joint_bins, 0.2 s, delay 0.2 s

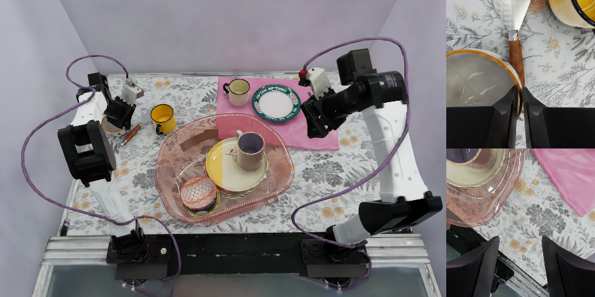R joints 9 87 109 -88 -20 -30, 271 -218 302, 36 38 -85, 70 -71 -3, 50. L joints 15 119 97 -50 20 48, 443 398 74, 38 -24 -89, -57 -82 -2, 5. Camera -186 20 958, 51 2 -86, 0 -100 -2

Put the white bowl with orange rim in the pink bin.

128 128 128 128 128 128 140 128 128 128 127 127 129 0
